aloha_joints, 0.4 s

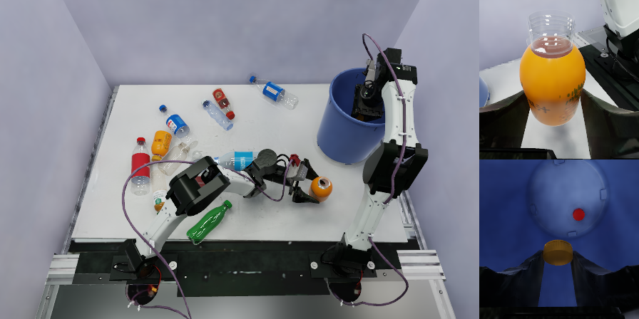R joints -11 119 126 -76 -4 -1, 432 -382 193, 37 0 -93, -17 -98 -7, 35. L joints -57 135 79 64 56 1, 205 -241 118, -37 -93 7, -92 36 -14, 63. Camera -174 15 951, 51 0 -86, -1 -100 0
[-0.995, 2.353, 1.379, 1.122, 0.974, 0.024, 0.69, -0.198, 2.079, 2.200, -1.326, -0.075, -0.009, 0.39]

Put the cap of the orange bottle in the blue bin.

[-1.014, 2.533, 1.437, 1.229, 1.147, -0.117, 0.25, -0.193, 2.110, 1.839, -1.061, -0.011, 0.006, 0.00]
